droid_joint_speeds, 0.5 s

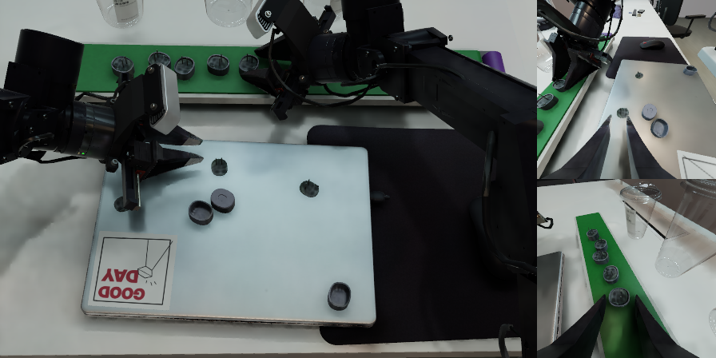R joints 15 134 101 -10 -38 -33, 536 -34 55, 36 76 -55, 91 -42 0, 43. L joints -17 115 71 -9 54 49, 399 44 69, 11 -88 -47, -99 -12 0, 22. Camera -2 -4 724, 48 -5 -87, -2 -100 5

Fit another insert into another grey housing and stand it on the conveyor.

[-0.07, -0.38, -0.40, -0.07, -0.10, -0.12, 0.51, 0.00, 0.00, 0.00, 0.00, 0.00, 0.00, 0.74]
